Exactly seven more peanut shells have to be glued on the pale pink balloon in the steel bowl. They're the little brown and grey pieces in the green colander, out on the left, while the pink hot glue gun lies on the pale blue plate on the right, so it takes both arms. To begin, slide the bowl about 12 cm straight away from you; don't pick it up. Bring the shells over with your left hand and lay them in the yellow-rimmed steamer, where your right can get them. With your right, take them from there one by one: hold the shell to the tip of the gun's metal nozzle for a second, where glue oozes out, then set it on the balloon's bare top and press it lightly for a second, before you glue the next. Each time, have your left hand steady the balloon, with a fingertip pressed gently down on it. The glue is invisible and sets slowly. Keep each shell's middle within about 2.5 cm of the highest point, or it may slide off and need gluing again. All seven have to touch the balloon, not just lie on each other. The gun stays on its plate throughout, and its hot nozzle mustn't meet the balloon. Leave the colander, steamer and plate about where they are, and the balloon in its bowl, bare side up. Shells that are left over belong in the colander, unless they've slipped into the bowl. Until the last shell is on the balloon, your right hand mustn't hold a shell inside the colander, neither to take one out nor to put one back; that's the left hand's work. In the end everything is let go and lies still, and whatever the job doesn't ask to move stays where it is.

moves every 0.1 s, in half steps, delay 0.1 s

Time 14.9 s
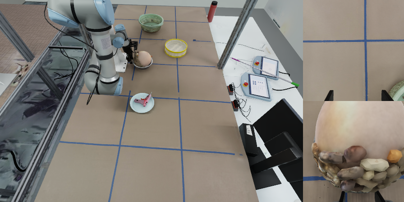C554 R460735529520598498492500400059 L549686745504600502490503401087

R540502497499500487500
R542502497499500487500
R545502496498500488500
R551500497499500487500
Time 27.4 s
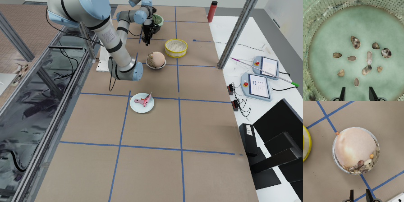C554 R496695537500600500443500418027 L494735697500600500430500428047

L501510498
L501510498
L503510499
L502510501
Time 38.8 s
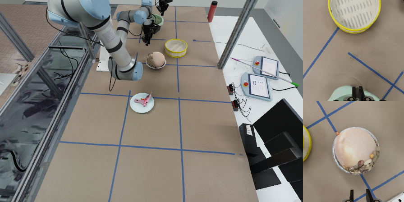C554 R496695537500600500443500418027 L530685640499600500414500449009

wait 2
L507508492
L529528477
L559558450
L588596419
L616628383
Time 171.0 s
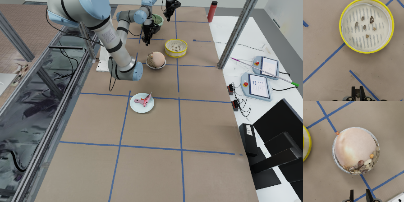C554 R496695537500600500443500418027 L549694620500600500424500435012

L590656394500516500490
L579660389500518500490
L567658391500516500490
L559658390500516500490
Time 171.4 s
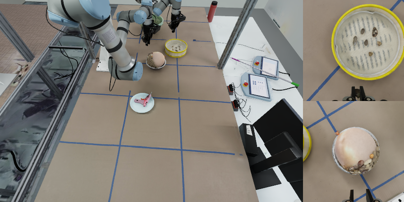C554 R496695537500600500443500418027 L560714606500600501419500441012

L547646398498516499490
L535614419498512499490
L520576445498508499490
L511546468
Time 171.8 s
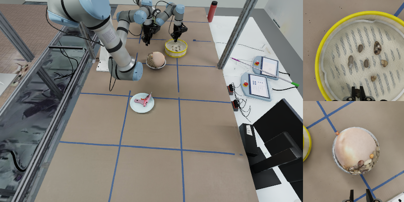C554 R496695537500600500443500418027 L565729596500600500416500446012

L507524483
L504512491
L502506494
L501502496
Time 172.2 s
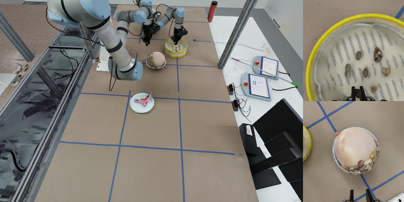C554 R496695537500600500443500418027 L566733593500600500415500447012

hold
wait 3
L499500502500498500490
L496500499500492500490
L493498495500482500490
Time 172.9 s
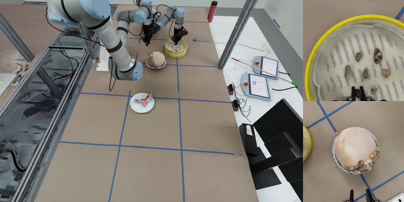C554 R496695537500600500443500418027 L566734592500600500416500446012

L487498490500470500490
L481498484502458501490
L475498481502446501490
L470498477502434501490
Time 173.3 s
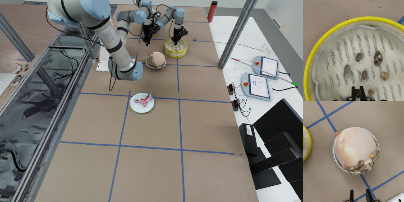C554 R496695537500600500443500418027 L565733591500600500422500438012

L468496472500426500490
L465496469500420500490
L463496468500414500490
L463496468500412500490
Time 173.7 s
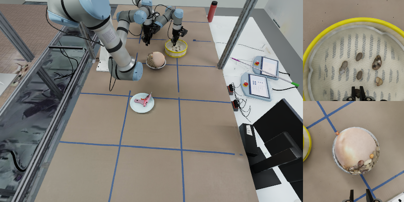C554 R496695537500600500443500418027 L561733588500600500444500417012

L461494469500412500490
L463494470500414500490
L463494470500416500490
L465494473500422500490
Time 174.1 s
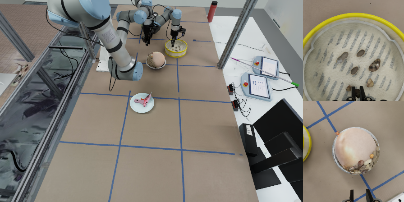C554 R496695537500600500443500418027 L557733584500600500477500403012

L468496477500428500490
L473496481500438500490
L478496485500450500490
L483498489500464500490
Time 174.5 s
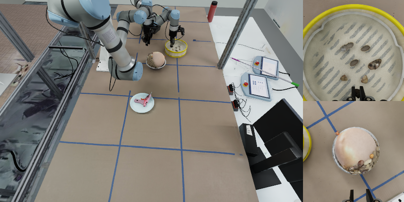C554 R496695537500600500443500418027 L553732581500600500507500400012

L488498493500476500490
L493500497500486500490
L496500500500494500490
hold
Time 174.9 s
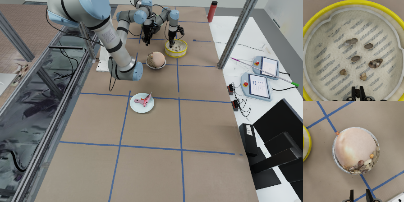C554 R496695537500600500443500418027 L552732580500600500519500402012

hold
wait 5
L497508501
L495514502500502500490
L491520505500504500490
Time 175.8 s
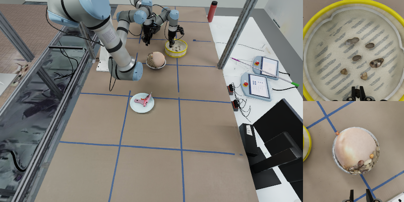C554 R496695537500600500443500418027 L551732580500600500520500402012

L491522505
L493522506
L494522504
L497522503
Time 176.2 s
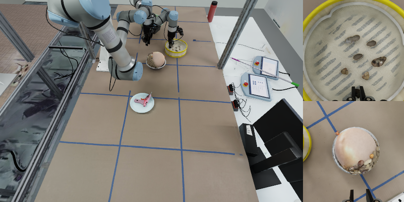C554 R496695537500600500443500418027 L550734581500600500518500402012

L497516501500502500514
L499512502500500500510
L500508500500500500510
L500504500500500500510
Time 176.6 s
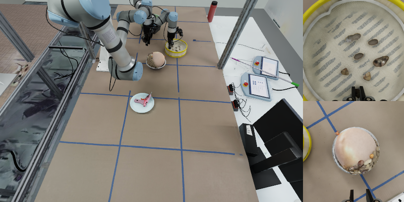C554 R496695537500600500443500418027 L550736581500600500518500402018

hold
hold
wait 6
L500480500500500500505
L500460500500500500505
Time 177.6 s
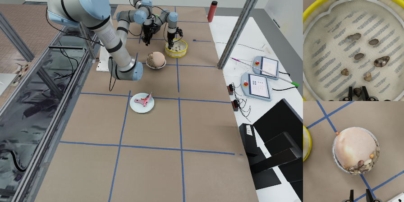C554 R496695537500600500443500418027 L550737581500600500518500402022

L500460500500500500505
L502466501500500500505
L504478501
L504486501
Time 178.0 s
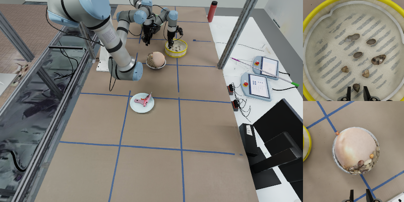C554 R496695537500600500443500418027 L549733581500600500518500402027

L504492501
L504494501
L504494501
L502496501
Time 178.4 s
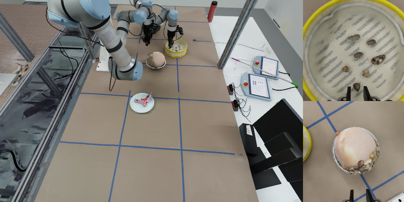C554 R496695537500600500443500418027 L550732581500600500518500402027

hold
hold
hold
hold
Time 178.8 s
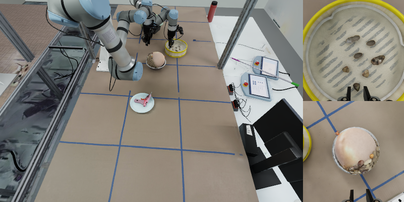C554 R496695537500600500443500418027 L550731581500600500518500402027

L500502500500502500500
L501502498500508500500
L503502499500518500500
L505502498500532500500
L508502497500544500500
L512500496500556500500
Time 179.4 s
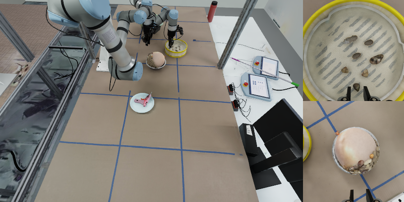C554 R496695537500600500443500418027 L550732581500600500511500401027

L515500495500566500500
L517500494500574500500
L517500494500580500500
L517500494500584500500
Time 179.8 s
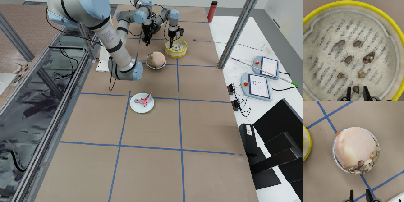C554 R496695537500600500443500418027 L552732581500600500485500401027

L517500494500588500500
L517498494500588500500
L518498492500586500500
L517498494500584500500
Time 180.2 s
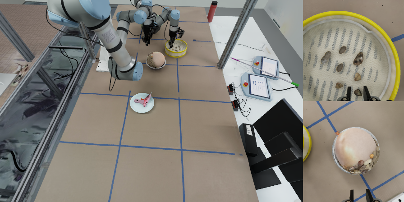C554 R496695537500600500443500418027 L554731580500600500447500415027

L517498494500578500500
L516500493500570500500
L515500495500562500500
L512500496500550500500
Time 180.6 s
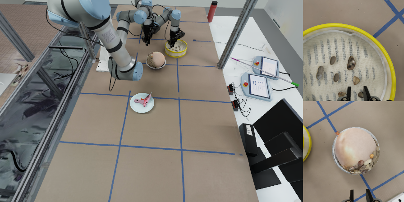C554 R496695537500600500443500418027 L556731579500600500423500436027

L508500497500536500500
L505500498500524500500
L503500499500514500500
L503500499500506500500
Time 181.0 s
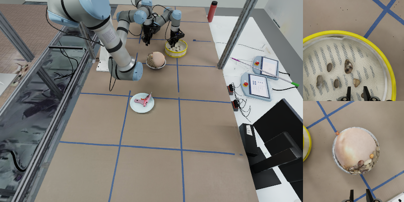C554 R496695537500600500443500418027 L556731579500600500415500448027

hold
hold
hold
L503502497
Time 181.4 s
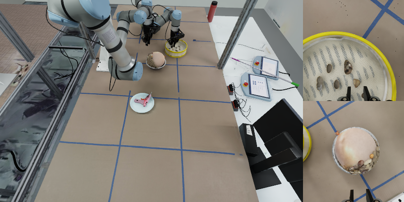C554 R496695537500600500443500418027 L556731579500600500414500449027

L504506495
L504508491
L504510491
L504510491
L500510494
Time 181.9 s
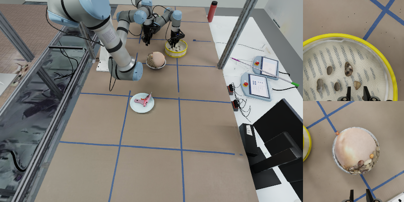C554 R496695537500600500443500418027 L557732578500600500414500449027

L500512496
L497514497
L495514496
L494514498
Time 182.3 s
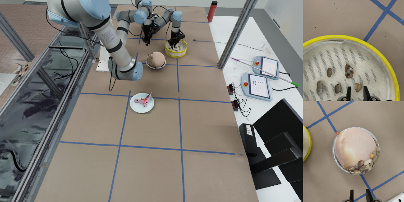C554 R496695537500600500443500418027 L558733578500600500414500449027

L494512498
L496510499
L496510499
L496510499
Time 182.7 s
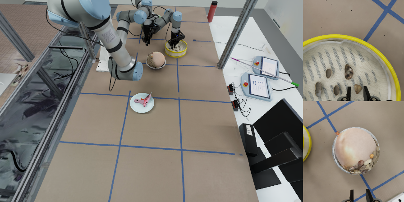C554 R496695537500600500443500418027 L558734577500600500414500449027

L496510499
L496510499
L494510498
L494510498
